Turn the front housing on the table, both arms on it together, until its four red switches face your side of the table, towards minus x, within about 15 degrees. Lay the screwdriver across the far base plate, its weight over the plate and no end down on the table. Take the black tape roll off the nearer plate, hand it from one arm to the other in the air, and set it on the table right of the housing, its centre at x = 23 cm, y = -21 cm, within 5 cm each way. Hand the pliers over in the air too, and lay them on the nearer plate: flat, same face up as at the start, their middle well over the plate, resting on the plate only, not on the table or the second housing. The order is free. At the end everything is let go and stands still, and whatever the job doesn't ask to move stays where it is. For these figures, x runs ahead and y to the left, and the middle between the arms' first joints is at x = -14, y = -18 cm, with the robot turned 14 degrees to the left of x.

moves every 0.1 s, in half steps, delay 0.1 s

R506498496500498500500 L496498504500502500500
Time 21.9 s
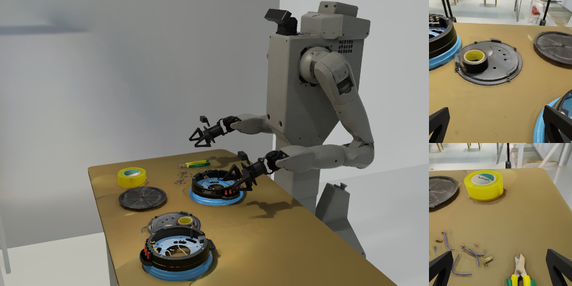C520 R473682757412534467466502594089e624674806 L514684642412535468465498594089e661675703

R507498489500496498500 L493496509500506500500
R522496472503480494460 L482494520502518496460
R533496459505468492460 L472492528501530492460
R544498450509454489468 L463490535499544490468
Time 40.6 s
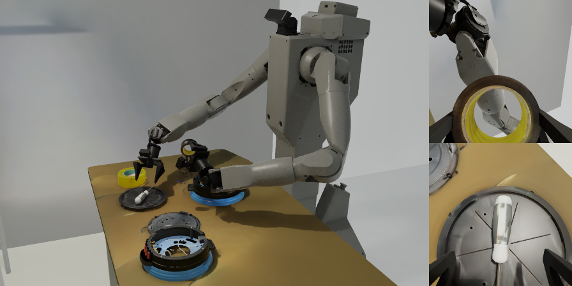C520 R427695676483570431402497520086e505649796 L473658678451466581532407480066e605656619

R542448573467480515500e534508618
R555438578461478517500e546508619
R538458553475486512500
R555452560469484513500
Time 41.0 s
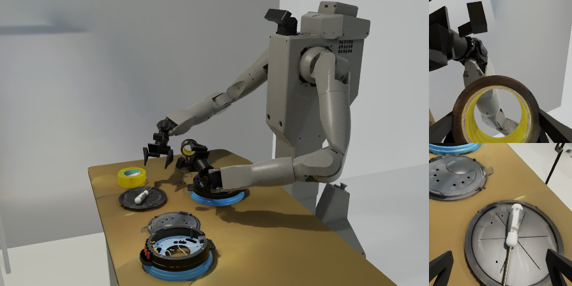C520 R436683689488550414401490508089e512651818 L473658678451466581532407480066e605656619

R573432558457478516500
R565444539465482509500
R561458553469486509500
R578436544455482514500
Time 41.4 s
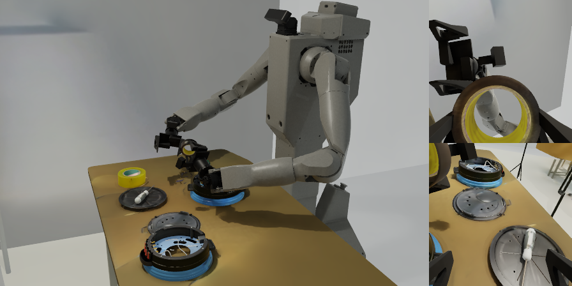C520 R449672698497526403402482498089e521651833 L473658678451466581532407480066e605656619

R615408531443474515500
R604438501447478510500e557538505
R588456475448482506500e549556466
R558476445458488501500
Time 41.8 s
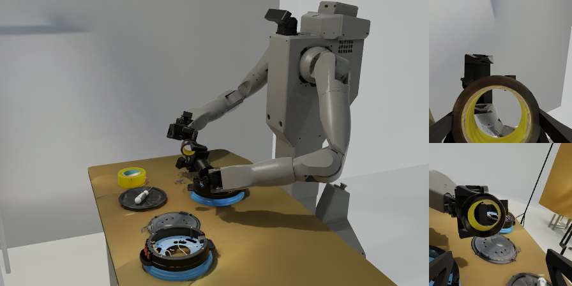C520 R467656702512490401405470492089e530655839 L473658678451466581532407480066e605656619

R542490430470488498500
R511494439482496499500
R492492452492502501500
R489490469
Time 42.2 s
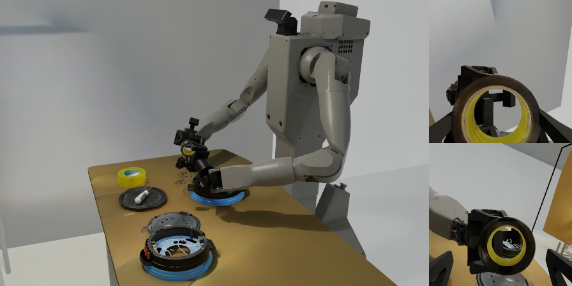C520 R476657691518473405405470490089e534663827 L473658678451466581532407480066e605656619

R492492481
R491494489
R494494495
R496492496
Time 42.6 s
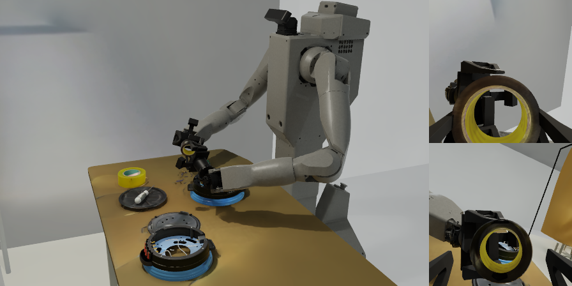C520 R475656688518473405405469491089e533664825 L473658678451466581532407480066e605656619

R496492496
R496492496
R496492496
R496494498
R498496498
hold
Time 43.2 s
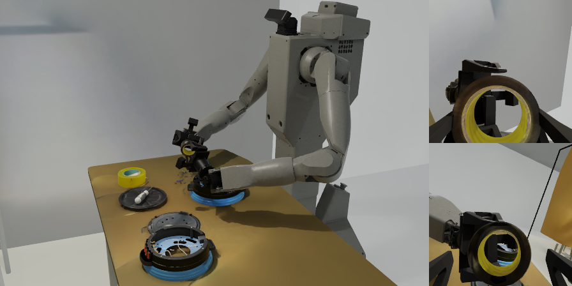C520 R474656688517472406405469492089e533664824 L473658678451466581532407480066e605656619

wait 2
R500502494
R501502488
R502504476
R505506465
R505506461
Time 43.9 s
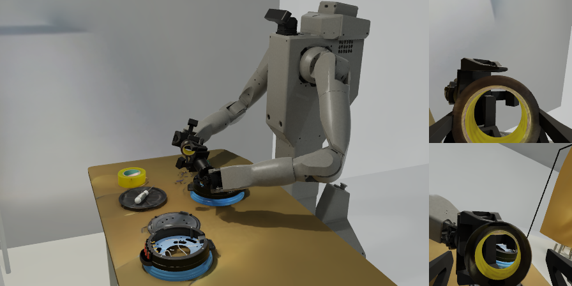C520 R474656685517472405405469492089e532665822 L473658678451466581532407480066e605656619

R503504464
R500502474
R499502484
R499502492500500500460
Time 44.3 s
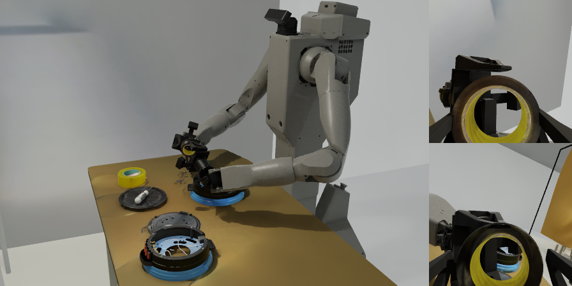C520 R475657679517472406405469492089e532666816 L473658678451466581532407480066e605656619

R500502498500500500460
R500502500500500500460
R500500500500500500460
R500500500500500500460
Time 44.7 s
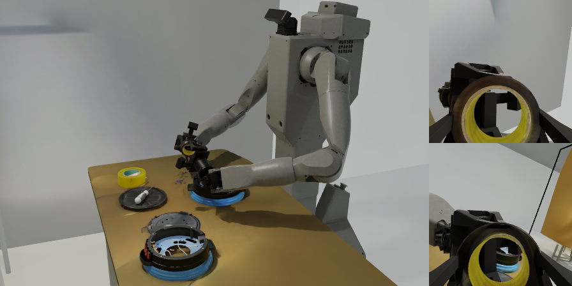C520 R475657678517472406405469492067e531666816 L473658678451466580532407480066e605656619

R500502500500500500460
hold
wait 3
L500500500500500500526
L500500500500500500526
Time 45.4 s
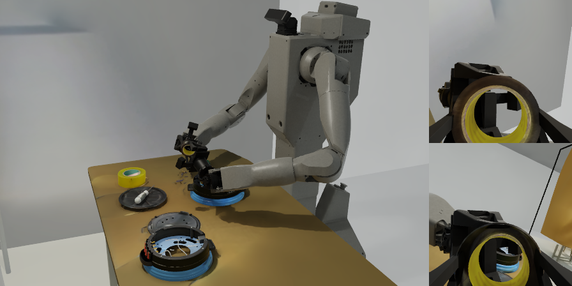C520 R475657678517472406405469492067e531666816 L473658678451466580532407480066e605656619

L500500500500500500523
R502496500 L498502502500500498505
R502496500
R502496500
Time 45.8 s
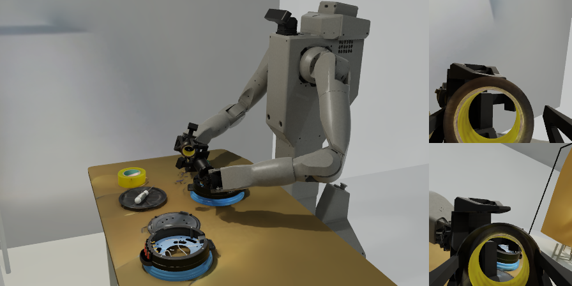C520 R474658678517472405405469492067e531666816 L473658678451465580532408480089e605656619

hold
R501498510 L501504492
R500496520 L501504482
R506500546506500500490 L501508468498498500500
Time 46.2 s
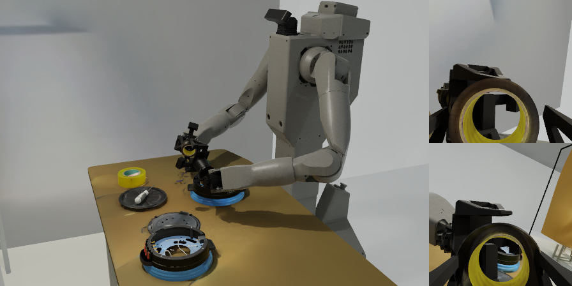C520 R475657678518472406406468492067e532666817 L473658678451465580532408479089e605656618

R508506570512500499490 L500512454494498502500e498472470
R517528585528502498490 L500514454480496506500e499462460
R515532565528502498490 L495506466482494505500
R528536566532502499490 L495498468481492510500
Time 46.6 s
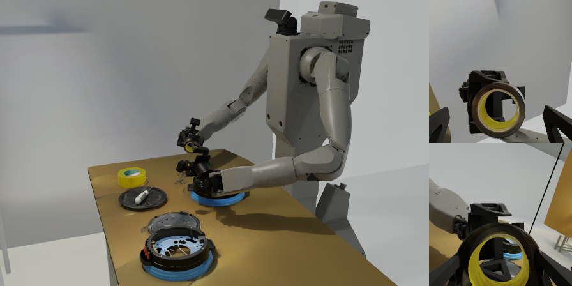C520 R478658689517482403405471489067e533662828 L474661671451470582534407486089e605652614

R522530550524502498490 L499502484486496505500
R537536557532502497490 L501512492469498511500
R528542552532504497490 L500508496477498510500e498476478
R538552567540506497490e524458576 L497508484465494515500
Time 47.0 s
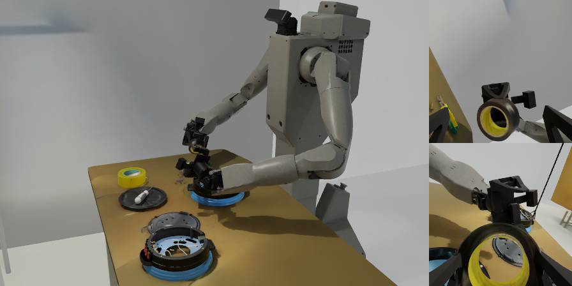C520 R483664698515501401404475485067e535656842 L473662669450480584540408502089e605649611

R531542554532504497490e521468558 L497500484477496510500
R547556564542506495490 L499510492463498515500
R532546548532506495490 L500508498475500510500
R543554565542506497490 L498512500465500515500
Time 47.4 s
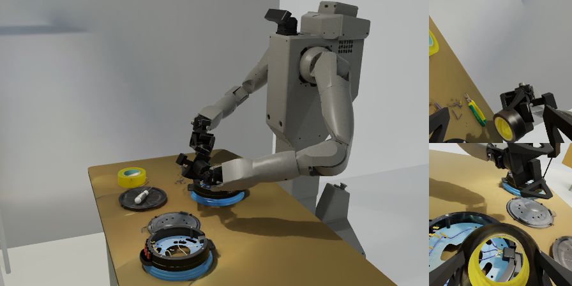C520 R490674709511526404403481484067e538649854 L472664667449494586548415522089e605644607

R551584582557512491490 L496520504452502522460
R568596593565514491490 L497526510438506527460
R566602589567516490490 L493514513442510527460e487482489
R557600578566516493490 L491508513442514527479e483482491
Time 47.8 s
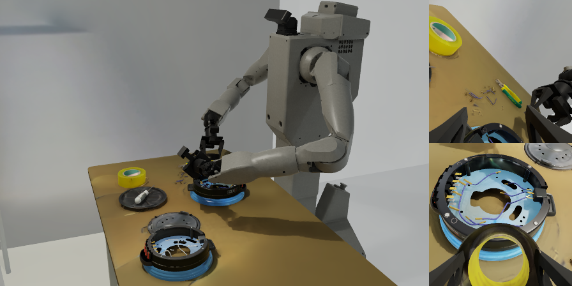C520 R500690724505561421401493488067e541641864 L472670669452518586561436547047e604640604

R540586553552514494490 L493510517444518525495
R529574532540512495490e510530479 L496508520444520525500
R511556511524508498490 L493502517446524525500
R504546500510504499490 L493500511446526523500
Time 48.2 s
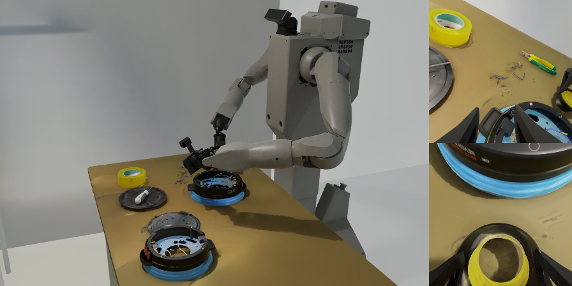C520 R508707735502585447400500496067e542641864 L472674673458545579576471558033e599636602

R502532502 L493498509455524518500
R500524504 L493494513465522515500
R498514500 L495496508479514510500
R500508498 L497498508490508505500
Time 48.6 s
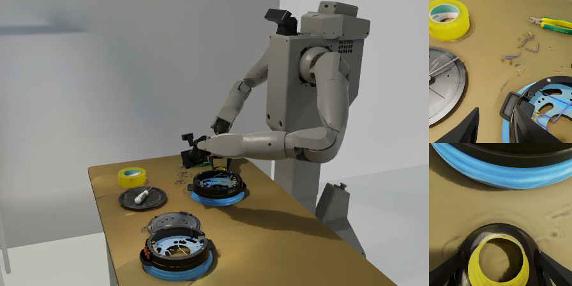C520 R508713735502587450400500497067e543644862 L471675673462563568587498550033e594631600

R500506500 L501500508e497508506
R500506502e494494502 L502504506
R500506502e494494502 L502506506
R500508506 L502504504
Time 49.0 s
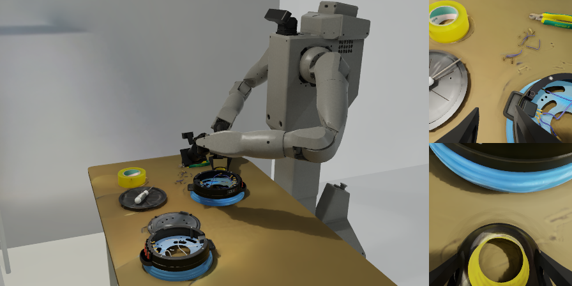C520 R508713734501586449400500497067e543644862 L470674674463564568588500548033e592630600

R500506504 L502502504
R500504504
R500504504
R500504504
R500504502
R500504502
R502504502
R500504502500500500525
R500504502500500500525
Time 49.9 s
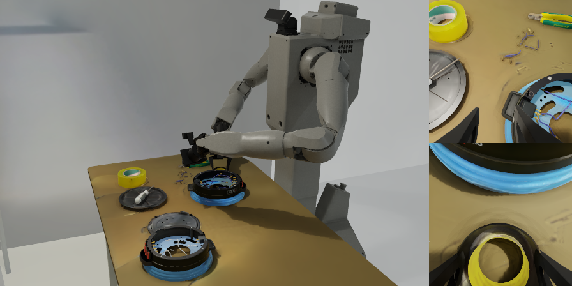C520 R508713734502586449400500497067e543644862 L471675674463564568588500548033e592631600

R500504504500500500522
R502494498498500500505
R500492496
R500494498
